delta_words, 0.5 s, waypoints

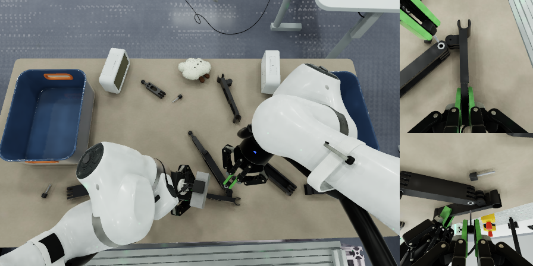R 101 633 88, -36 81 -46, 77 -1 -64, 13. L 12 693 60, 56 82 -8, -16 2 -99, 11. Camera 717, 3 94 33, 100 -3 0

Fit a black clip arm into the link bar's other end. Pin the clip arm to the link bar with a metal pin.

R right 0 tipaway 0 close 12 L left 6 down 1 away 9 tipaway 0 close 11
